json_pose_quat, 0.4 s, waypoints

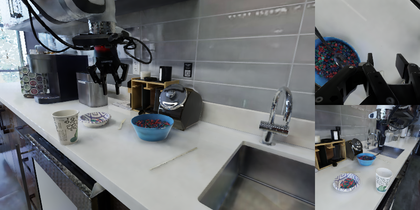R 466 -23 196, 2 -9 -100, -46 89 -9, 40. Camera 31 -448 308, 85 47 -26, 49 -87 2
{"arm": {"position": [0.466, -0.023, 0.196], "rotation": [0.003, 0.234, -0.971, 0.046], "gripper": 0.040}}

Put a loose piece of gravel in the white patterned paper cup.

{"arm": {"position": [0.546, -0.065, 0.089], "rotation": [0.000, 0.421, -0.907, 0.003], "gripper": 0.019}}
